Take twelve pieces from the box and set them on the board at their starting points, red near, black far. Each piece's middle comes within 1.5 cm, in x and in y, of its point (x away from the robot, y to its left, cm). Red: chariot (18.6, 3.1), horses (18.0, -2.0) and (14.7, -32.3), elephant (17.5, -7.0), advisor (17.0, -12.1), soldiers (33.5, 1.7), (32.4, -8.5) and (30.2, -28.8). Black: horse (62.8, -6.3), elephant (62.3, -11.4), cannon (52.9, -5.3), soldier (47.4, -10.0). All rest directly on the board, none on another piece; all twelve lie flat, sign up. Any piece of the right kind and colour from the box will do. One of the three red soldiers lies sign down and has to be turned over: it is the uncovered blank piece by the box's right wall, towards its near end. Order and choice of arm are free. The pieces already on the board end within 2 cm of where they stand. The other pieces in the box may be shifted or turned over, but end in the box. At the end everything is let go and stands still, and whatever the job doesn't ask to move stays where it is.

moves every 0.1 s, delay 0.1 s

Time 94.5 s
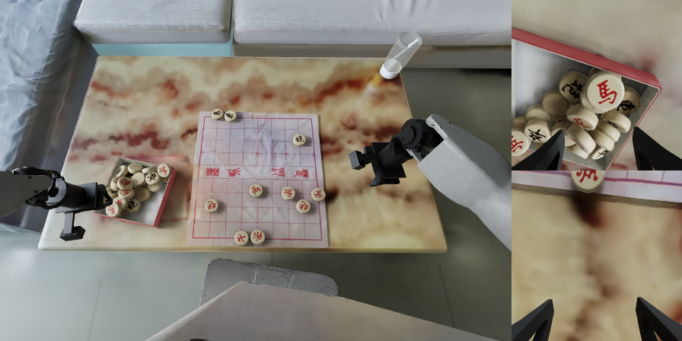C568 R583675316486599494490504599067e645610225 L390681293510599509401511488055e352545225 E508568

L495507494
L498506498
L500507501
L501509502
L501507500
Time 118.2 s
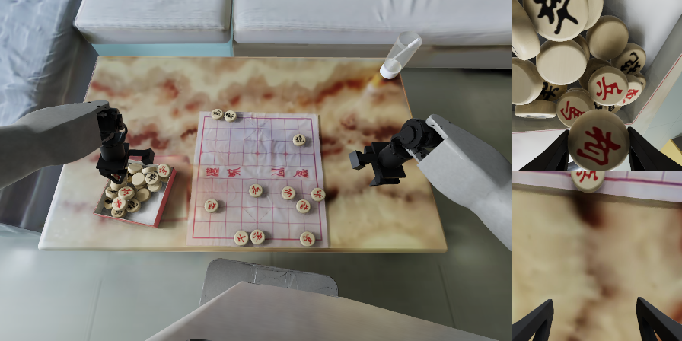C568 R583675316486599494490504599067e645610225 L397685315479591464516467407046e365578253 E508568

hold
L513498493501502498500
L527496486502504495500
L525496487502504495500
L522498485501504495500
L524500484502504495500
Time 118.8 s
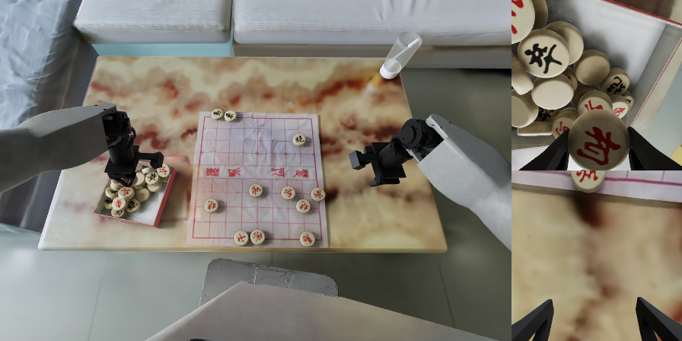C568 R583675316486599494490504599067e645610225 L406683312483593468509469405046e364577251 E508568

L532499481502505494500
L521499487501503496500
L521500488501503496500
L526501486503504495500
L533501481503506493500
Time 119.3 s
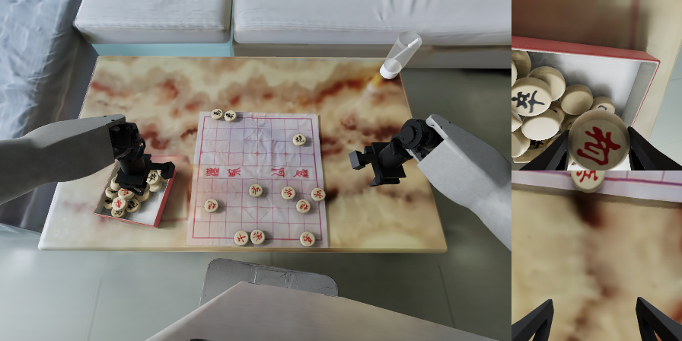C568 R583675316486599494490504599067e645610225 L418683305488595472501472404046e363576249 E508568

L522502485500504495500
L520503487501503496500
L525503486502504495500
L534503480502506493500
L523503484500504496500
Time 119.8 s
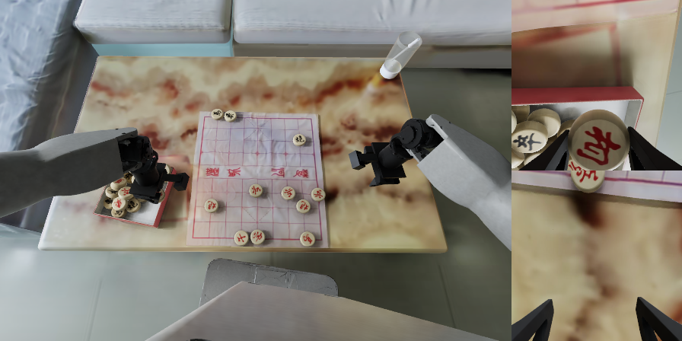C568 R583675316486599494490504599067e645610225 L430683299495597477491477403046e363577248 E508568

L523504486501504496500
L528503485502505494500
L534503481503506493500
L523503484501504495500
L523504485500504495500
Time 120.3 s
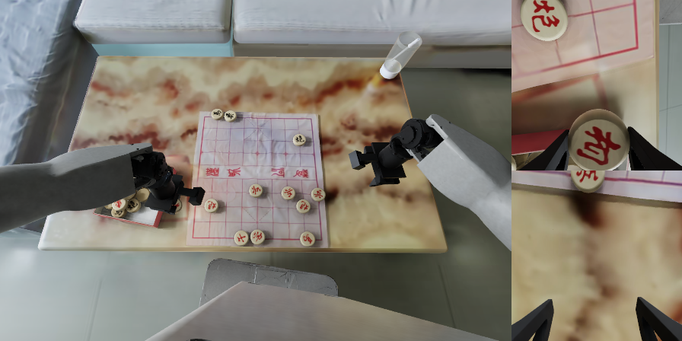C568 R583675316486599494490504599067e645610225 L443684291502598480482481404046e363580247 E508568

L527504485502504495500
L534504482502505494500
L525503483500504495500
L524504485501504495500
L527505485503505494500
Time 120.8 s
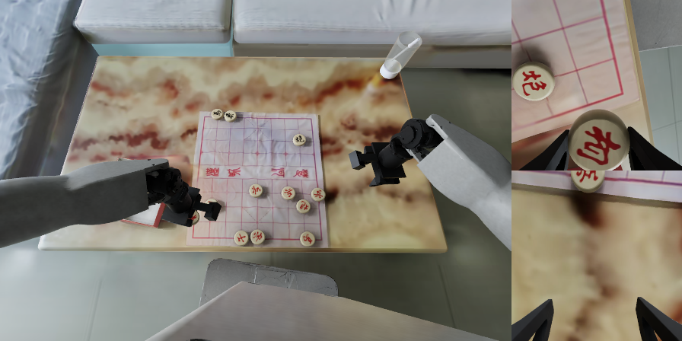C568 R583675316486599494490504599067e645610225 L456686284509598482474485405046e365584248 E508568

L533505482503506493500
L525504482500505495500
L524505485500504495500
L527507486502505495500
L529508485502505494500
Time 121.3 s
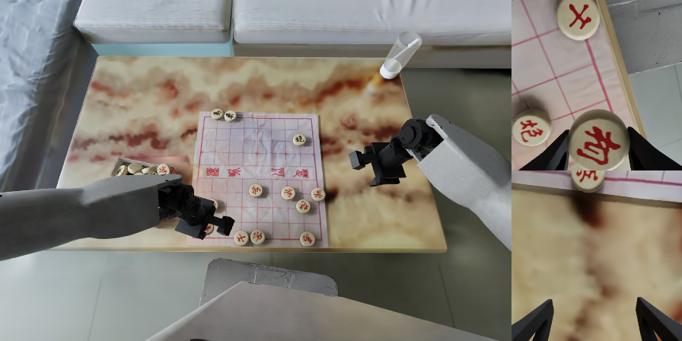C568 R583675316486599494490504599067e645610225 L467688278515598485466491406046e368589248 E508568

L527510484501505494500
L520512486501504495500
L515512491501503496500
L510509494500502497500
L504510497
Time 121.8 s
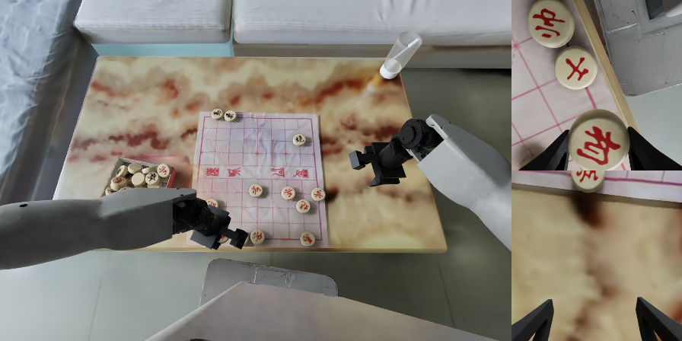C568 R583675316486599494490504599067e645610225 L477692272522597487460497409046e371595248 E508568

L502510499501501499500
L500511499
L500510498500501499500
L501508499
L501508499
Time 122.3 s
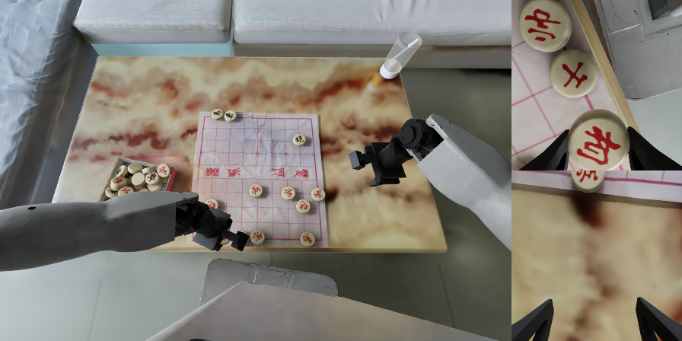C568 R583675316486599494490504599067e645610225 L478696272523596487459498409046e372597248 E508568

L501508500
L500506499
L500503499
hold
hold
